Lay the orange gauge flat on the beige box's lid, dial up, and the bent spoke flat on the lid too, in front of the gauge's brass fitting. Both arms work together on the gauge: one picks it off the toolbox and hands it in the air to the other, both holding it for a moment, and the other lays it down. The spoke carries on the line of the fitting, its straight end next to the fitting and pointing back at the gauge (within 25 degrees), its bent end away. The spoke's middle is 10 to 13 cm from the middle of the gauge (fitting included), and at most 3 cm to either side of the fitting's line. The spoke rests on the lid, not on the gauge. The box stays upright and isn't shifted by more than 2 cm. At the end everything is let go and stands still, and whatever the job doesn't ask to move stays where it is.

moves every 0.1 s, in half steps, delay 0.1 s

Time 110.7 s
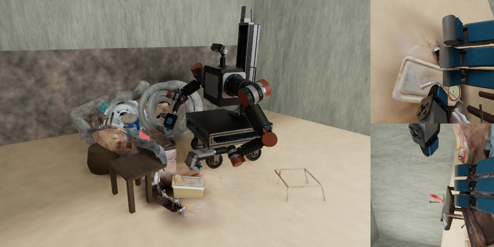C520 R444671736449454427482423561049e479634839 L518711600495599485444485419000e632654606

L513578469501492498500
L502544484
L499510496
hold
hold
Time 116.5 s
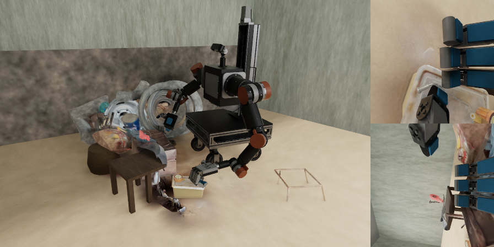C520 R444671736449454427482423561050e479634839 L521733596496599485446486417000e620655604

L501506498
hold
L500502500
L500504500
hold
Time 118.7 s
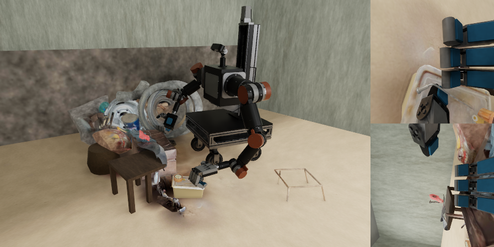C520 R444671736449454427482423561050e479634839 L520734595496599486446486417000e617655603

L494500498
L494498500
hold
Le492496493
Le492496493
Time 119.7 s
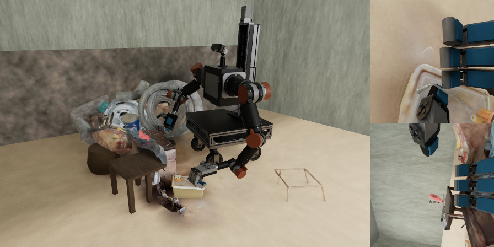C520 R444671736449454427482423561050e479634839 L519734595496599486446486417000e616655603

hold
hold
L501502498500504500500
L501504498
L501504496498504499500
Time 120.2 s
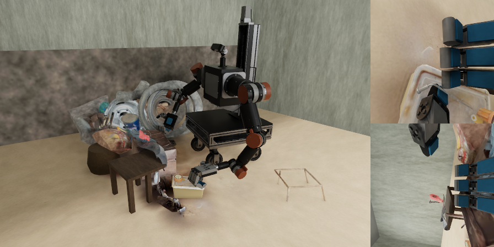C520 R444671736449454427482423561050e479634839 L519734595496599485445486418000e615654602

L501502498500506500500
hold
hold
hold
hold
L500498500500500500514
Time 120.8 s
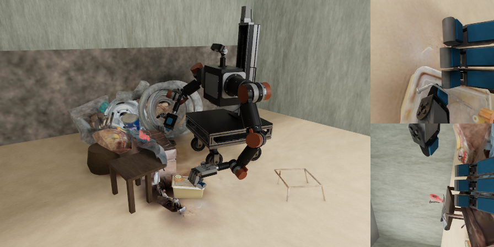C520 R444671736449454427482423561050e479634839 L519734595496599485443486419000e615654601

L500496500500500500509
L500494500500500500508
L500494500
L500496500500500500507
L500496500500500500506
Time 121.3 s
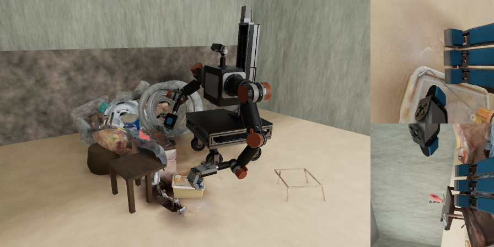C520 R444671736449454427482423561050e479634839 L519733594496599485443485419012e616653600

L500496500500500500508
L502496501500500500506
L502496501500500500507
L500496500500500500506
hold
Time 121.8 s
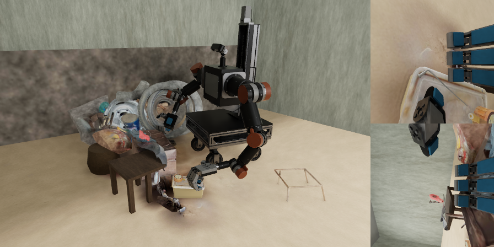C520 R444671736449454427482423561050e479634839 L519732595496599485443485419023e616653600

Le494496494
Le494496494
hold
hold
hold
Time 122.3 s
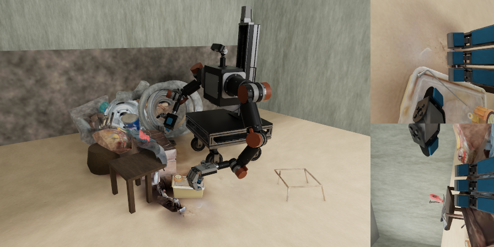C520 R444671736449454427482423561050e479634839 L519732595496599485443485419025e616653599

hold
hold
hold
hold
L501466498
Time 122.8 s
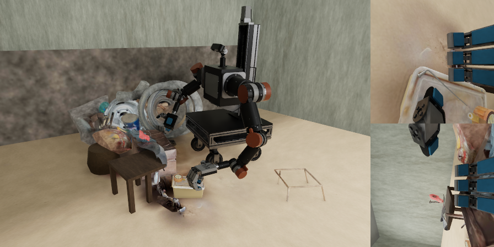C520 R444671736449454427482423561050e479634839 L519732595496599485443485419025e616652598

L501434496
L506428489502502501515
L509430480502502501515
L511430474500500500521
L511430474500500500515
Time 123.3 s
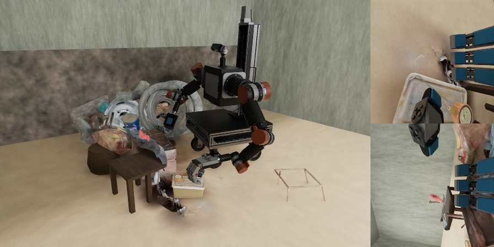C520 R444671736449454427482423561050e479634839 L521713590495599485443485419046e623644588

L507460486500500500507
L503490497
hold
hold
hold
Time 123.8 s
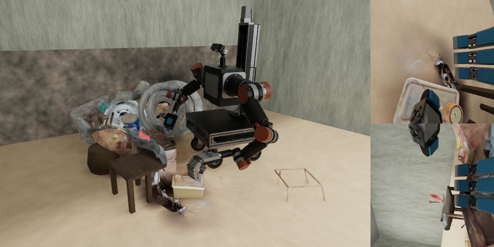C520 R444671736449454427482423561050e479634839 L522708589495599485443485419052e625640583

hold
hold
hold
hold
hold
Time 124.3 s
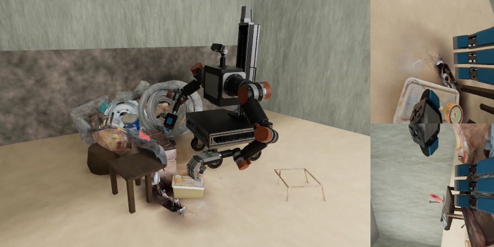C520 R444671736449454427482423561050e479634839 L522708589495599485443485419052e625640583

hold
hold
hold
hold
hold
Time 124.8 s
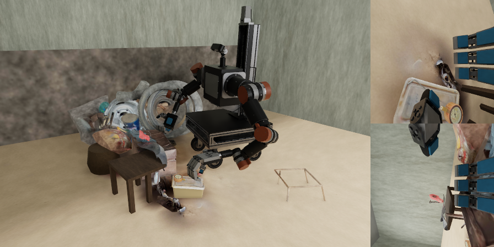C520 R444671736449454427482423561050e479634839 L522708589495599485443485419052e625640583

done
